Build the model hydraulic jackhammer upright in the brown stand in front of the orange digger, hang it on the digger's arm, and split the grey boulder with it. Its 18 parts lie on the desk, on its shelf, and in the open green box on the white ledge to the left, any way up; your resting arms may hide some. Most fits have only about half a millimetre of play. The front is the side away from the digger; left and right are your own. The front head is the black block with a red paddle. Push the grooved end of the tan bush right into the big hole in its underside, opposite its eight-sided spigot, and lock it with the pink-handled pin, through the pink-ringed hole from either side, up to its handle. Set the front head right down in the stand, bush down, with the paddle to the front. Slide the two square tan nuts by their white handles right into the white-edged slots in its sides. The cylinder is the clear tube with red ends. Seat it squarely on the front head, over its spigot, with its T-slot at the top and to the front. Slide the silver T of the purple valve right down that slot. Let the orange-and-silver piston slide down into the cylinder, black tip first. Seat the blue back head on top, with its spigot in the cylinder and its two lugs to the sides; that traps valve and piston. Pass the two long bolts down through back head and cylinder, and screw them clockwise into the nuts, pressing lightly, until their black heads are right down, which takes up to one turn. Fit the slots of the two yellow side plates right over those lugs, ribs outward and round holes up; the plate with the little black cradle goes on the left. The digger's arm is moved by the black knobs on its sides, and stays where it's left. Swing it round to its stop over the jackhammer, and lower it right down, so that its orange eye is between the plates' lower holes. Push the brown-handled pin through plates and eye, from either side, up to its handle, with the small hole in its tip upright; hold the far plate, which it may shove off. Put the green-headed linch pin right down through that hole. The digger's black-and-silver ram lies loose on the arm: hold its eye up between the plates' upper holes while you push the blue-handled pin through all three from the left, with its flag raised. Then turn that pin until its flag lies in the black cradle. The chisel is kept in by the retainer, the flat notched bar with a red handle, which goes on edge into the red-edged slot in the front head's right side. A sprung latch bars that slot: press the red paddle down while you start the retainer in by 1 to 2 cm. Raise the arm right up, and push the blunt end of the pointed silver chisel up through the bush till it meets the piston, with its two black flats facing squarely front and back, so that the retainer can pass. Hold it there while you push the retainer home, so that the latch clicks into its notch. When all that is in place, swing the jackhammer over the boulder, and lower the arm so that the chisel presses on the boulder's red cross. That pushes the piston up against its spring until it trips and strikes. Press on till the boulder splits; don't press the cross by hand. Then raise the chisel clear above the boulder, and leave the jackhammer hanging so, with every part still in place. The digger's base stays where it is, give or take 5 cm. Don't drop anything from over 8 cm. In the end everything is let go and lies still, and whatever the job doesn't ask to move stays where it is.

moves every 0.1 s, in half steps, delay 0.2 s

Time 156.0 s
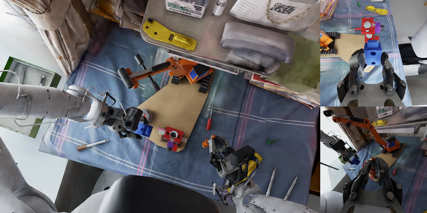C580 R538729265452518586585536540011e615655200 L486757271579555474469500405043e395656276

R433494510526472489490
R433506510526472489490
R458508502515484495490
R466512503511486496490
R464516503513484495490
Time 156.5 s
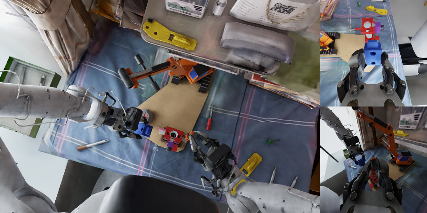C580 R522727267435506576575516564011e610660213 L486757271579555474469500405043e395656276

R464516505515484495490
R474514501511490496490
R480512502507492496490
R482512502505494497490
R486510501506494499490
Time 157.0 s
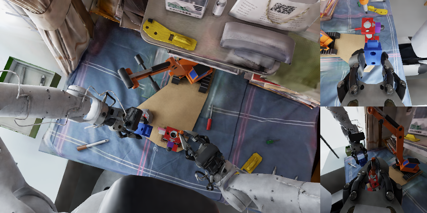C580 R515730268427502569569506573011e606664222 L486757271579555474469500405043e395656276

R487508498506494499490
R488510500506496499490
R488508502506496499490
R488508500504494499490
R494504499
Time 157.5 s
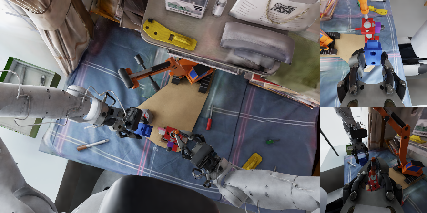C580 R512733268424500565565502576011e603667225 L486757271579555474469500405043e395656276

hold
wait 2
R498500498
R497502496502500500490
R497512496
R500520498
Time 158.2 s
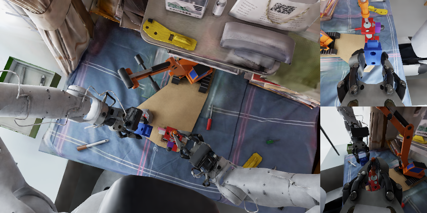C580 R511735268423500564564500577011e602669227 L486757271579555474469500405043e395656276

R500520500
R500510500
R498508500
R500512500
R500514500
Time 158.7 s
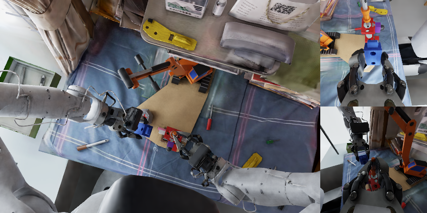C580 R511738268423500564564500577011e601672228 L486757271579555474469500405043e395656276

R500514500
R498510500
R500506500
hold
hold
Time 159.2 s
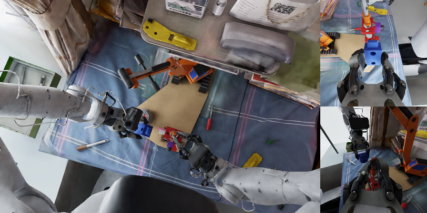C580 R511741268423499564564500577011e601674228 L486757271579555474469500405043e395656276

hold
R500502502
R501504504
R501508504
R500510502
R500512500
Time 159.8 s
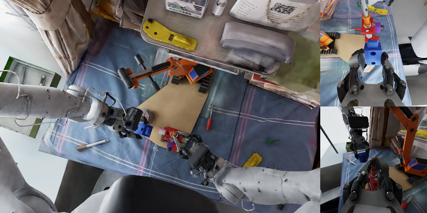C580 R511742268423499564564499577011e600675228 L486757271579555474469500405043e395656276

R500512500
R500508500
hold
hold
hold
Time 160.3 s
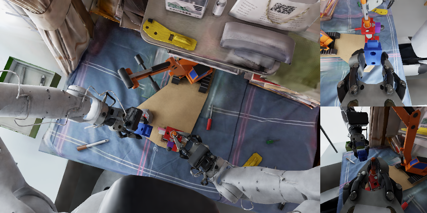C580 R511744268423499564564499577011e600677229 L486757271579555474469500405043e395656276

R500508500
R500514500
R500516500
R500514500
R500514500
R500514500
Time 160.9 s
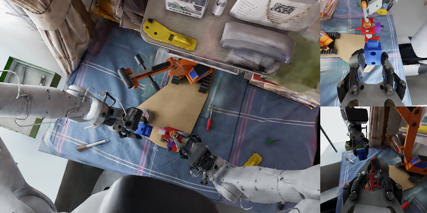C580 R511747268423499564564499577011e599679229 L486757271579555474469500405043e395656276

R500510500
hold
hold
hold
hold
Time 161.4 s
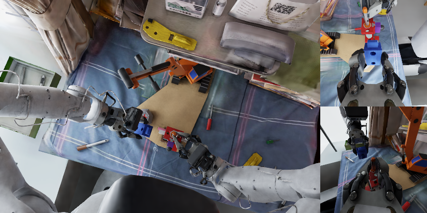C580 R511749268423499564564499577011e598681229 L486757271579555474469500405043e395656276

R500500500500500498518
R500500500500500498518
R500500500500500500515
hold
hold
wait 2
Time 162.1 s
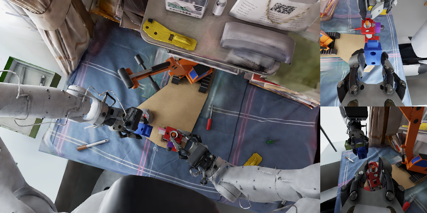C580 R511749268423499564564499577028e599680229 L486757271579555474469500405043e396655276

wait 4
R519500484 L511492484503502516490
R538500468 L522486465508502531490
R548516456498504498500 L529474453513502532490
R545528452498508498500 L529474451512502530490
R530524465498506500500e525522460 L520482467508504519490
R524534467498510500532e522536455 L519484474506504517490
R526544468500516500532 L518488478509500525490
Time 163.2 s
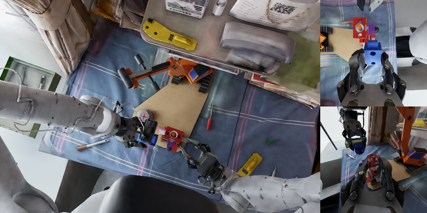C580 R519752260425500566566500575028e602682224 L491755263563574479469499405043e401646277

R523548461498514498521 L523482475508504521490
R512526479500506498505 L529480480509504525490
R505508493e513512473 L534480487513502532490
Re514506471 L544476495513504534490
R504500501 L546476505513504534490
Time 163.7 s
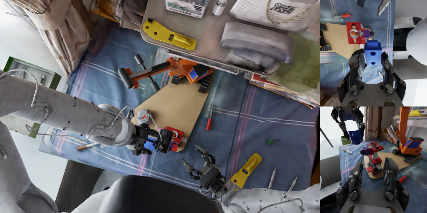C580 R524760253430501572572500570060e604690217 L495752258544588484470498405043e414638279

L551476522515504534490
L550478527515504532490
L537484523510502518490
Re507504484 L530488518507500515490
Re509504482 L524490518506500517490
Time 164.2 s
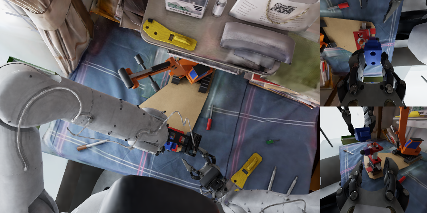C580 R524760253430500572572499570060e606691214 L505748261516599493468499405043e438631277

L530488516507502515490
L524490516507500513490
L516494509504500509490
L514500507503500505490
L512506508503500505490
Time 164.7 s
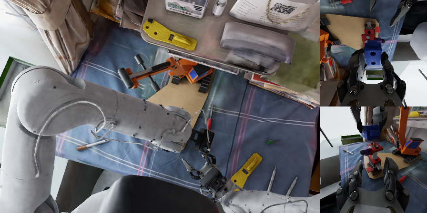C580 R524760253430500572572499570060e607691211 L510746265502600498469499405043e449630275

L511508506502500508490
Re505504487 L511510504502500508490
Re505504485 L509508504501500506490
L504506501
hold
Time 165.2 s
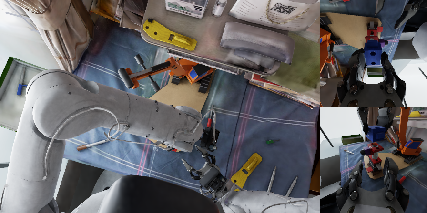C580 R524760253430500572572499570060e608691211 L512747267496600501469499405043e455632273

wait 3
L498504502
L497508505500500498490
L499510504
L498512500
L500512500
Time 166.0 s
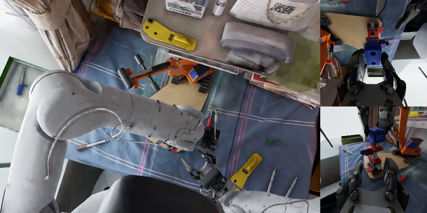C580 R524760253430500572572499570060e608691210 L513748267496600500469499405043e456633273

L500512500
L500512502
L500512502
L502512502
L502512500
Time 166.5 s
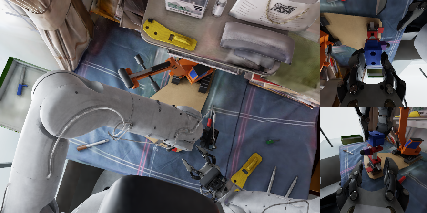C580 R524760253430500572572499570060e608691210 L512751267496600500469499405043e456635274

L500508500
hold
hold
hold
L500504502
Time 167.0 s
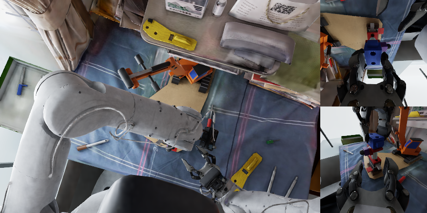C580 R524760253430500572572499570060e608691210 L512753267496600500469499405043e457636274

L500506500
L500508500
L500508500
L500506500
L500502500
hold
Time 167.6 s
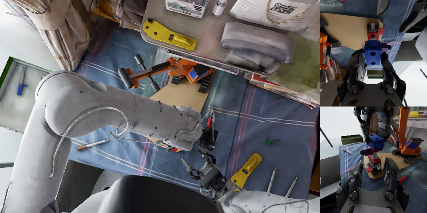C580 R524760253430500572572499570060e608691210 L512754267496600500469499405043e457637274

hold
L500502498500500500515
L500502498500500500515
L500502498500500500514
hold
hold
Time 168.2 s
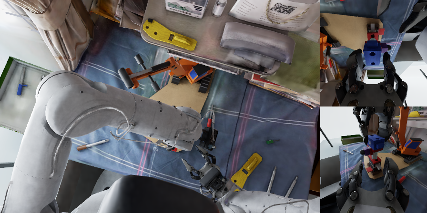C580 R524760253430500572572499570060e608691209 L512754267496600500469499405055e457637274

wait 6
R520498488502492489500 L482476504
R540498476503482477500 L467450507500496502500
R538500484504488481500 L475456509
R538496484506486480500 L485468489502482500500
R545498472505478474500 L482474469502466502500
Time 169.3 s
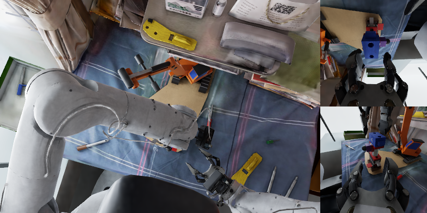C580 R528760250426506567566492575060e610685208 L508749268495600500470499404057e453633274

R560498472506478468500 L480472463502462502500
R560496474508478468500 L482474463502464502500
R558496472508478470500 L484476462502462502500
R558496472508478470500 L485478464502462502500
R558496472506476470500 L482482471502462502500
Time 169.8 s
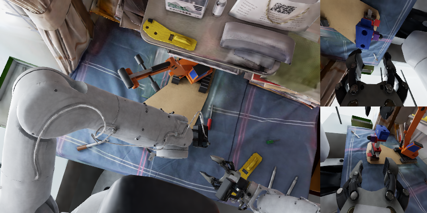C580 R539760242417521552546475585060e614670206 L504744261494600501501501400057e449629274

R558496472506476468500 L481486475502462500500
R558498472508476468500 L480490484502462500500
R557498470508476468500 L479494486500462500500
R557500470506476468500 L476500493500462498500
R555502471506476468500 L475502499499460496500
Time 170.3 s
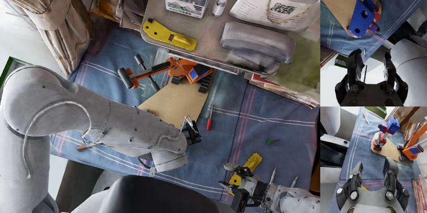C580 R553759234416541535519460590060e612655208 L499740255492600501536504407057e444628275

R553506471506476470500 L472506504499460496494e463502508
R551508471506476470500 L473508506499460496494e466498503
R551512471506476468500 L468506515504462497490
R549514472506476468500 L470506514501460496493
R546518474506476470500 L469510508499460496490
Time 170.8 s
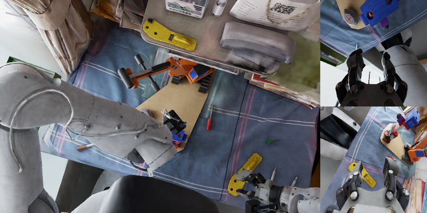C580 R566761227424562521487454588060e606644214 L492742256495600499567503426052e436630277

R544522475506476470500 L471510506499460496493e465500499
R543526473506476470500 L473508506499460496489e472488493
R541528471504476471500 L469506517504462497492
R540530474504476471500 L468506515502460498490
R538532474504476471500 L469508508499460496493e466494495
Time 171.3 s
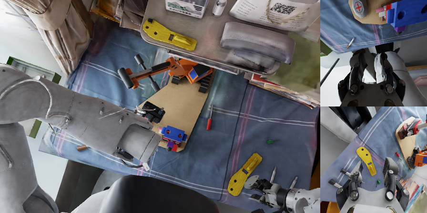C580 R578767220440579511456457579060e599640222 L485744259499600499589501454036e425633279

R535534472504476471495 L483506506500478498500e498472488
R535534472504476471495 L491500508502494500500
R535534472504476471493e484516524
R537536472504476471495e488520521 Le524466485
R534534477504476471493 Le535456481
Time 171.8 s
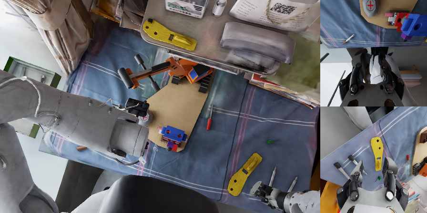C580 R588776215463593505430468564055e593643231 L480745261500600500596500473028e421631278

R532534475504476471495 L497496507
R528532476505478474494 L498498502
R522528479502482479500 Le525472485
R517522484501486484500 Le533466481
R509512492500492492500 L497496507
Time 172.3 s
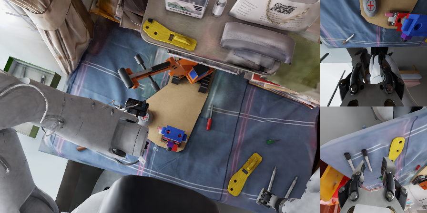C580 R597784210487599505413486547046e590649236 L480745261501600499596499474028e425626275

R506510491501492494500 L499498504
R511510494502492489500
R509510492502492491500 Le520482488
R507510493501492494500 Le524478485
R509510492500494492500 L499498504
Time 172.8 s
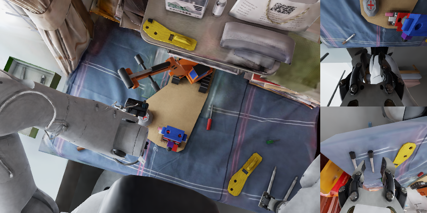C580 R601787207497600506408495539045e590654238 L480745261501600499596499474028e428622273

R511510494502494491500
R507510494501494494500
R503506495
Le509492494
R503500504 Le509492494
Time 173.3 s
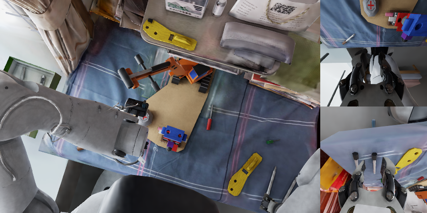C580 R603790206502600506406500534045e589658238 L480745261501600500596499474028e431619271

hold
hold
hold
hold
R498510502500500500488
R497520505500500500488
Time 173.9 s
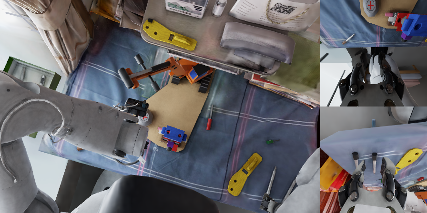C580 R603790206503600506406500534045e589658239 L480745261501600500596499474028e432619270

R495522505500502500492
R496518503
R498514500
R500514498
R500514498
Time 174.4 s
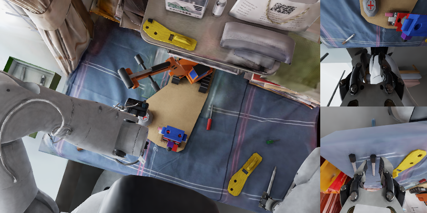C580 R602794207503600507406500534033e590661239 L480745261501600500596499474028e432618270

R500516498
R500512498
R500506498
hold
hold
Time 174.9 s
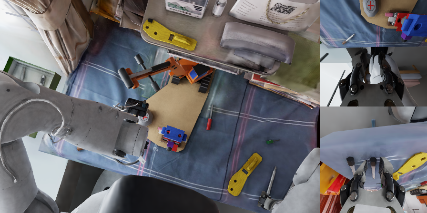C580 R602797207503600507406500534033e590664238 L480745261501600500596499474028e432618270

hold
R500500498500500500468
R500500498500500500468
R500500500500500500480
R500500500500500500484
R500500500500500500484
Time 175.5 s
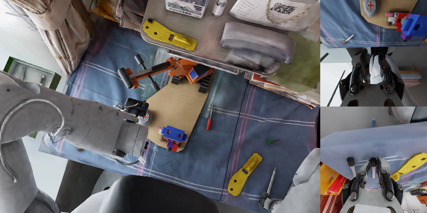C580 R602797207503600507406500535018e590663238 L480745261501600500596499474028e432618270

R500500500500500500484
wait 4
R498470500
R498442500
R482424514495504507490
R463418528489510515490
R446418546486514519490
R439420551482516522490
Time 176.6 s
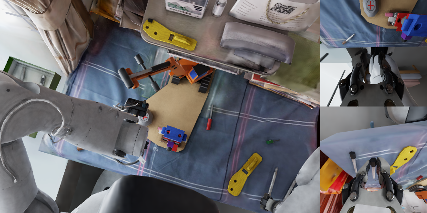C580 R599786208498600503407498537018e587653239 L480745261501600500596499474028e432618270

R432422557482516524490
R432424559484516524490
R432426557485518526490
R434428556487518525490
R436430556487518525490e477456478
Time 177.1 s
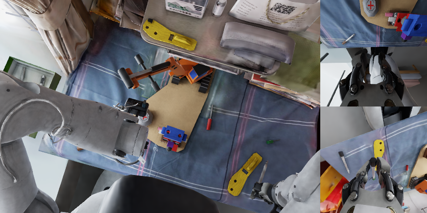C580 R582767218476596486416487553018e576631237 L480745261501600500596499474028e432618270

R435432554487518525490e483466479
R437434551487520525490
R437434550487520527490
R437436550487520527490
R437438550487522525490
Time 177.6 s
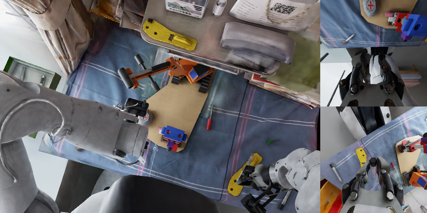C580 R564749230451585479433478570018e572621231 L480745261501600500596499474028e432618270

R436438548487522525490
R436436546487520527490
R436436546489520527490
R436436546487522527490
R434436546487522527490
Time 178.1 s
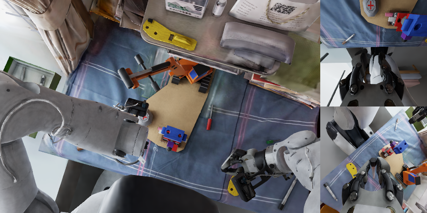C580 R548733241428567481454475585018e574618227 L480745261501600500596499474028e432618270

R436436546487520525490
R435436544487520525490
R435436544487520527490e527502482
R435436542485520527490e536504478
R433434544486522529490
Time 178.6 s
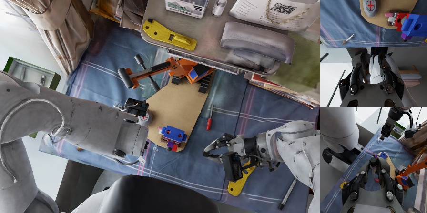C580 R531717252412546490478480595018e575618225 L480745261501600500596499474028e432618270

R435452540487520527490
R438472535487518525490
R457488521489512516490e529526504
R465504517491508514490e535534509
R466510521491510516490
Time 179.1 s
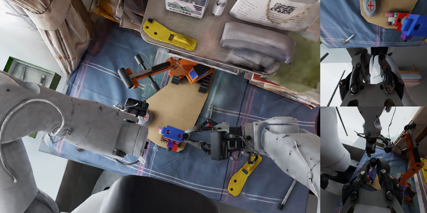C580 R516705263403524502500489599018e580620225 L480745261501600500596499474028e432618270

R467516519491510514490
R472514514494508509490
R482510510497504507490
R489514504497502505490e512522508
R493516506e514522507
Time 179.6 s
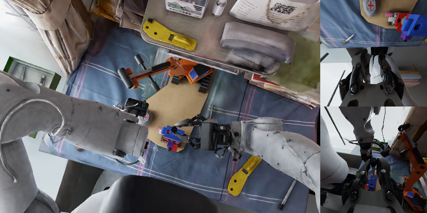C580 R508707268401514509509496600018e584628229 L480745261501600500596499474028e432618270

R493514506
R493514504498502502490
R495514503
R495516503498502502490
R495512503
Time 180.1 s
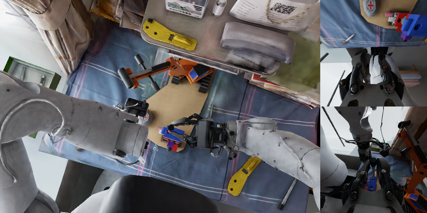C580 R506710269401511510510498599018e586633231 L480745261501600500596499474028e432618270

R496506501
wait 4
R500504498
R500508498500500498490
R500512498
R500514498
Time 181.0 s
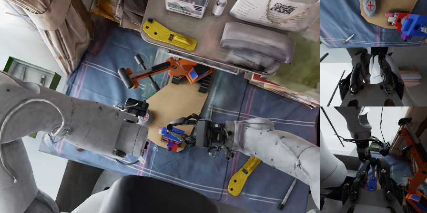C580 R505712269401511511511499599018e586635232 L480745261501600500596499474028e432618270

R500514498
R500514498
R502514500
R502514498
R500514498
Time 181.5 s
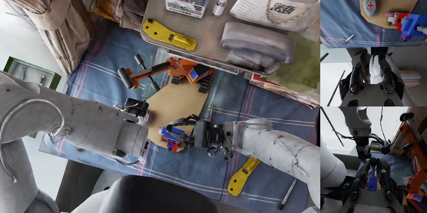C580 R505715269401511511511499599018e586637234 L480745261501600500596499474028e432618270

R500514498
R500514498
R500512498
R500512498
R500512498
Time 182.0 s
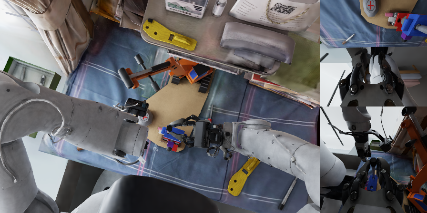C580 R506718269401511511511499599018e586639235 L480745261501600500596499474028e432618270

R500508498
hold
hold
hold
hold
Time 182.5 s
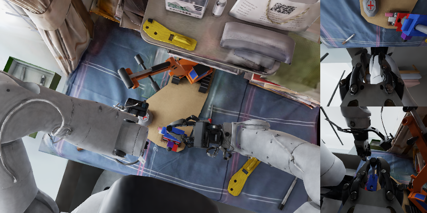C580 R506720269401511511511499599018e586641236 L480745261501600500596499474028e432618270

hold
R500516500
R500532500
R500542500
R500542500
R500542498
R500540498
R502540500
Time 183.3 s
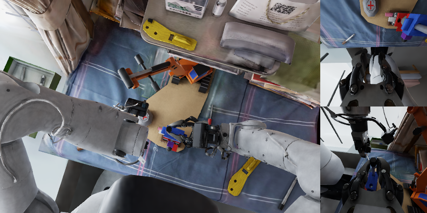C580 R506728269401511511511498599018e585647239 L480745261501600500596499474028e432618270

R502536500e509536502
R500526500e510526500
R500520502
R500520500
R502518500
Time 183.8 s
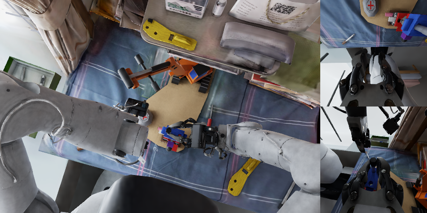C580 R506736269401511511511498599018e586655241 L480745261501600500596499474028e432618270

R500516500
R500514500
R500514498
R500514500
R500510500
